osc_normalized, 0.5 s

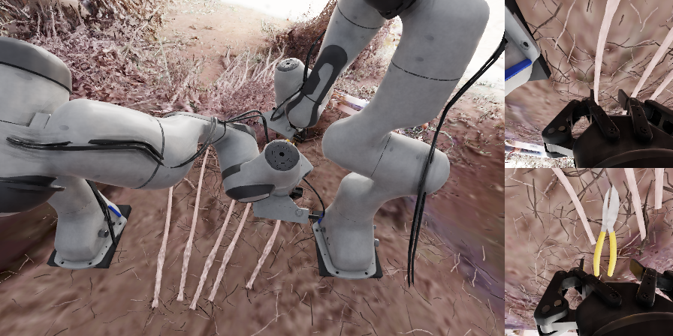R 362 -234 50, 11 -9 -99, 62 79 0, 83. L 81 -188 70, 35 -5 -94, 14 99 0, 48. Camera -406 -126 773, 65 3 -76, 3 -100 0

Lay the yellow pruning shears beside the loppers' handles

[0.000, 0.000, 0.000, 0.000, 0.000, 0.000, -0.88, -0.023, -0.036, -0.022, 0.000, 0.000, 0.000, -0.08]
